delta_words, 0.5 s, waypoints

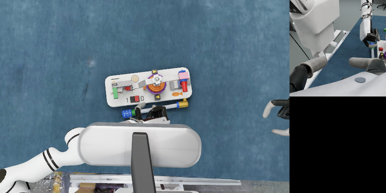R 347 832 54, -86 31 -41, -42 6 91, 36, tips -2 91 129, -16 122 152, -14 79 81, -30 80 71, -46 83 61. L 14 1016 125, -13 73 68, 90 36 -22, 25, tips 0 91 123, 20 116 146, 18 80 82, 34 81 71, 54 79 71. Camera 1120, 0 99 15, 100 0 0

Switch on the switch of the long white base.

R right 0 open 5t500500499i500500500l500500500 L left 59 down 39 away 2 tipnear 2 ccw 21 tipright 21 close 1t500500499
